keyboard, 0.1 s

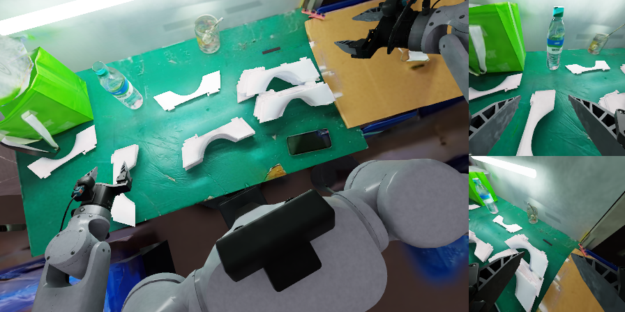R 284 519 410, -59 63 51, 61 -8 79, 78. L -349 656 80, -15 60 79, 98 -2 20, 78. Camera 796, 0 98 17, 100 0 0

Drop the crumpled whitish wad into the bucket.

R> d17 f8 w3 k1 q2 l5
